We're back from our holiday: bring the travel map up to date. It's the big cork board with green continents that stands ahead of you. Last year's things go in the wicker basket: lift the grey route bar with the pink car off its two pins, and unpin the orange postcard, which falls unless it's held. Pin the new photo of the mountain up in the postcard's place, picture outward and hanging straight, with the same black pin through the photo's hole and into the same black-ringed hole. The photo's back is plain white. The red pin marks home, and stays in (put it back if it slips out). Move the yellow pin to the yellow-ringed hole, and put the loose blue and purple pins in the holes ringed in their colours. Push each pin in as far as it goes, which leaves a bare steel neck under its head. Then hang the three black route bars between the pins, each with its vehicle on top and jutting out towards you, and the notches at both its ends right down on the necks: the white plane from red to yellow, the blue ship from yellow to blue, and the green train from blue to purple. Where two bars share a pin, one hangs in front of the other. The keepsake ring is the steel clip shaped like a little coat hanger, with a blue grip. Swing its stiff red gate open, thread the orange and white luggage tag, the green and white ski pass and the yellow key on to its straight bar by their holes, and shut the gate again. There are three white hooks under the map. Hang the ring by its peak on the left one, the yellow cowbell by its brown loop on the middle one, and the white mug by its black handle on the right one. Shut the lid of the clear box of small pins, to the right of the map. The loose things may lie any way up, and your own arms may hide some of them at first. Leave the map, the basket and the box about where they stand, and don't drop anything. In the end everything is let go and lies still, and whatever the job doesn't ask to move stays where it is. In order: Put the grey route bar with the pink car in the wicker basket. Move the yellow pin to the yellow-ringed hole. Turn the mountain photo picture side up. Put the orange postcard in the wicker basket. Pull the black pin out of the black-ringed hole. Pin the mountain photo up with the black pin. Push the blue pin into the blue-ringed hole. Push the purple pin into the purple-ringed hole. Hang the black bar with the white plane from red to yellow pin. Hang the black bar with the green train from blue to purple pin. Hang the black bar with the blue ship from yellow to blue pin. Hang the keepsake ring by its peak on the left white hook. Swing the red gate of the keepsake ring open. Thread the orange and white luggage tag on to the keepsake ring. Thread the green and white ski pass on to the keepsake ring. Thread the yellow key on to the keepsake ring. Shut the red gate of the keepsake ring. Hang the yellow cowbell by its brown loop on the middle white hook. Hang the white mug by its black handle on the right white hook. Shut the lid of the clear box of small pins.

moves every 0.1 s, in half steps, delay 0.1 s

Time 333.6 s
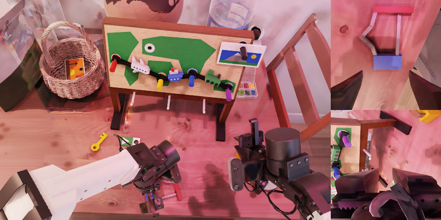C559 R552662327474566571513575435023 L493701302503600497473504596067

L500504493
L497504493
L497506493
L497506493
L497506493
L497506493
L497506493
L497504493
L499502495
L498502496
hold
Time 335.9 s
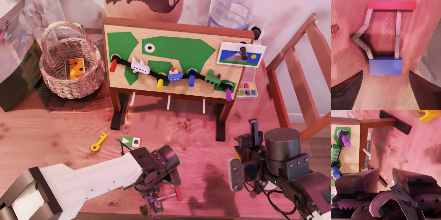C559 R552663327474566571513575435023 L493707301502600495473505596067

L502514501
L502512501
L501512498
L501514498
L500512500
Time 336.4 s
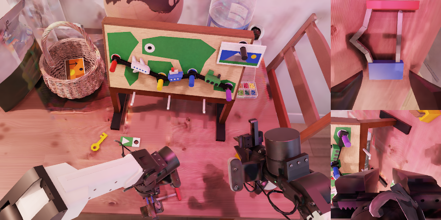C559 R552663327474566571513575435023 L493709301502600495473505596067

L502506501
hold
hold
hold
L500502500500500500460
L500502500500500500460
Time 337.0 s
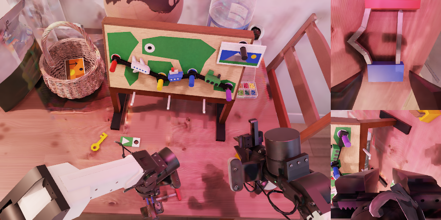C559 R552663327474566571513575435023 L493710301502600495473505596060

L498500499500500500460
L498500499500500500460
L498500499500500500460
L499502497500500500460
hold
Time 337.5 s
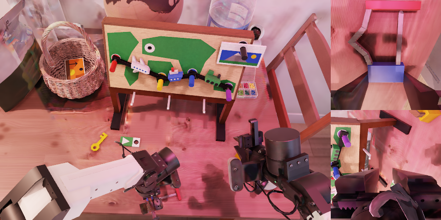C559 R552663327474566571513575435023 L493710301502600496473505596048

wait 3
L498494499
L498486499
L498488499
L502490501
L505492503
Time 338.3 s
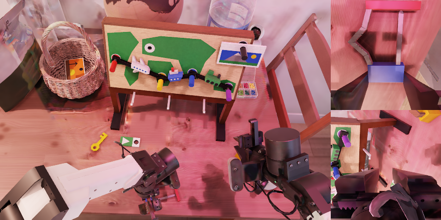C559 R552663327474566571513575435023 L492710300501600495473505596048

L504492505
L504492505
L504492505
L504492505
L504492505
L504492505
L502494504
L501496503
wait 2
L501480503
L500460500
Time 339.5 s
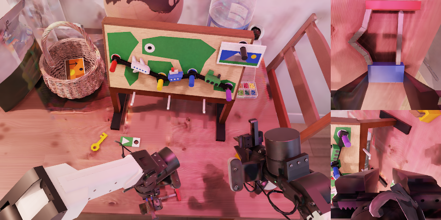C559 R552663327474566571513575435023 L493708301502600495473505596048

L497448501
L496450500
L484440504510504495490
L474430508518508490490
L465422516528510484490
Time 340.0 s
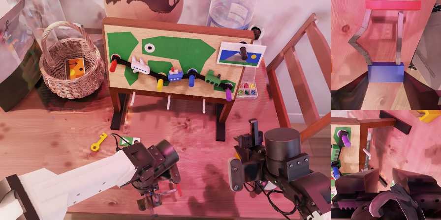C559 R552663327474566571513575435023 L492695301506600499475502597048

L460424520533512485490
L461426526536514482490
L463432527537514481490
L464436525537514481490
L466436526537514481490
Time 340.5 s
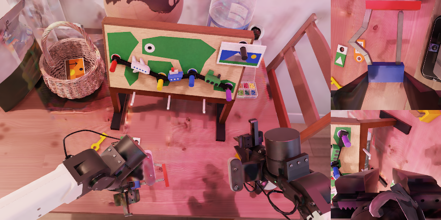C559 R552663327474566571513575435023 L482677304522595523482480596048

L467438527539514479490
L468440525539514479490
L469440523539516479490
L469440523539516479490
L470440522540516477490
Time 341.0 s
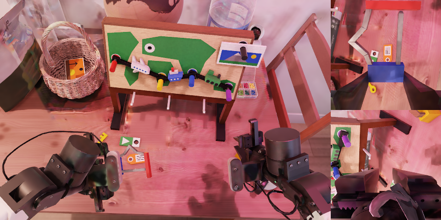C559 R552663327474566571513575435023 L472664309540580546486456589048

L472440523540518477490
L472440523540518477490
L471438520540518477490
L471438517540518477490
L472438516540518477490
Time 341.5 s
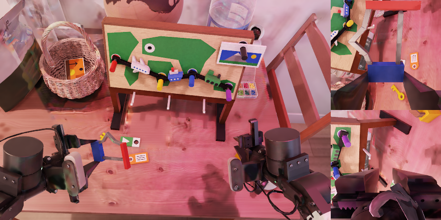C559 R552663327474566571513575435023 L464654314556558559485437576048

L472438516540518480490
L473438514540518480490
L477444512536516482490
L479448508531514484490
L482456506526512488490
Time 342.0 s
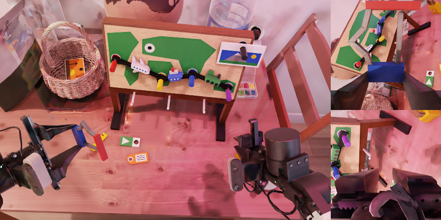C559 R552663327474566571513575435023 L455641319571528565480420556048

L485464505521510489490
L493480503511506493490
L497490501505502496490
hold
hold
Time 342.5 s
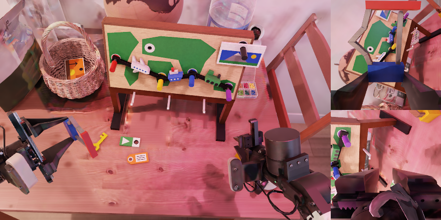C559 R552663327474566571513575435023 L453635320575517564478415548048

hold
hold
hold
hold
hold
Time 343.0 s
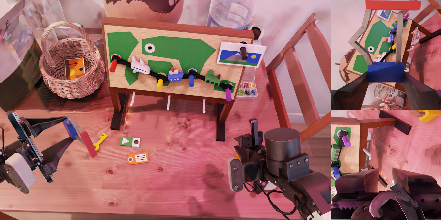C559 R552663327474566571513575435023 L453635320575516564477415548048

R489496498506494501500
R479492496512488503500
R464484497521478508500
R455480496527472509500
R450478498529468510500
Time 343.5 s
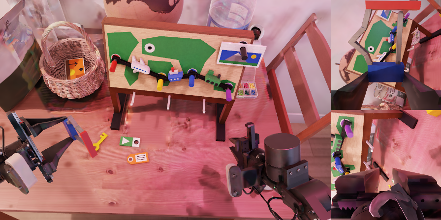C559 R547662326465559573516580443023 L453635320575516564477415548048

R450476498530468511500
R448474497532468510494
R448472497533468511494
R451472496533468511494
R452472494532468513500
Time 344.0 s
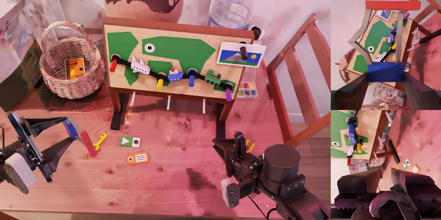C559 R535657325442538572520592467018 L453635320575516564477415548048

R450472493532468513500
R450474493533468511500
R450472493533468511495
R450472493533470511495
R451472491532470513495
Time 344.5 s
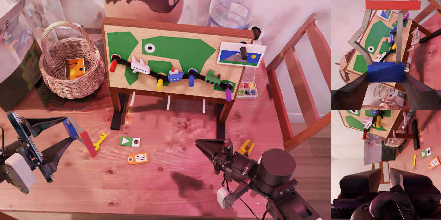C559 R524653324424518562517598492014 L453635320575516564477415548048

R452472490532470513500
R451472489533468511500
R451472489533468511500
R452474487532470513500
R452472487534470514500
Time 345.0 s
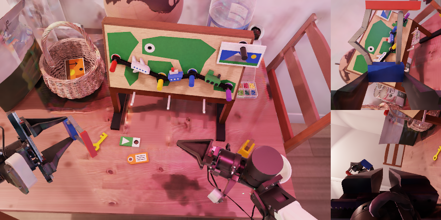C559 R509647321408497539506598521010 L453635320575516564477415548048

R451470489534470514500
R452470487532470513500
R450472486532470513495
R448474485532470513495
R447476487530472511493
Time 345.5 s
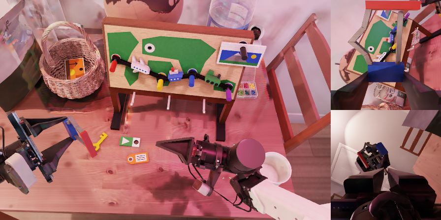C559 R496641318402481511488589543004 L453635320575516564477415548048

R447478487530472511500
R444480485529472510500
R442480484529470510500
R440480483526472511500
R439482481524472510500
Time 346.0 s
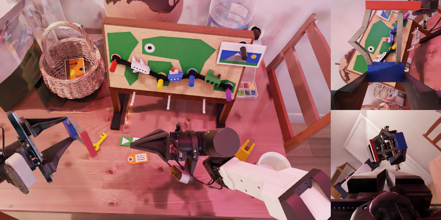C559 R481634312406473480467574558000 L453635320575516564477415548048

R440482483521476508500
R443486486517480506500
R447490487510486503500
R450492486503492502500
R454492486
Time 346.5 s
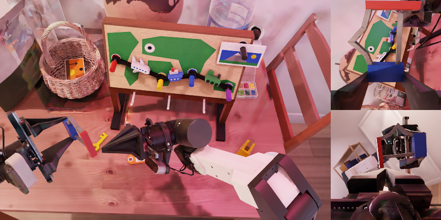C559 R468629306413472458451561562000 L453635320575516564477415548048

R457492490
R484488488496506500500
R509484485497506501500
R522474483
R521470485
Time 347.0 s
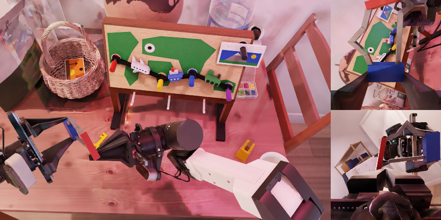C559 R464626302414472458450561562000 L453635319576516563477415548048

R518464490
R515460495
R508458502
R505458508
R498458515495502497500 L504500498
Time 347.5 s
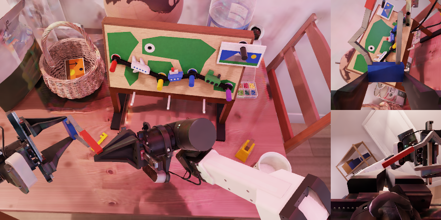C559 R469616298414472457450560562000 L452635320575516565477415548048

R494458522495502497500 L504500498
R488462528494504499500
R484466530494504499500
R486484527494504499500
R493498519494504499500
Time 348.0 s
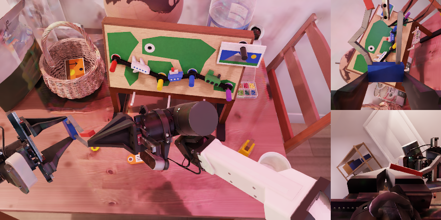C559 R467606300414472457449559563000 L453635320575516565477415548048

R496504514494504499500
R494504513494504499500
R494504513494504499500
R494504513496504500500
R494504513496504500500
R495502511496504500500
R497502512496504500500
R495502511496504500500
R495502511496504500500
R495502511496504500500
R495502511496504500500
R497502512496504500500
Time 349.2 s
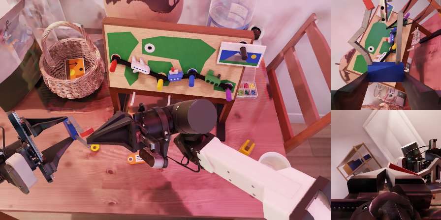C559 R467606301414472457450560562000 L453635320575516564477415548048

R495502511496504500500
R497502510
R498500508
R498500508
R498500508
R498500508
R499500506
R499502506
R499500506
R499502506
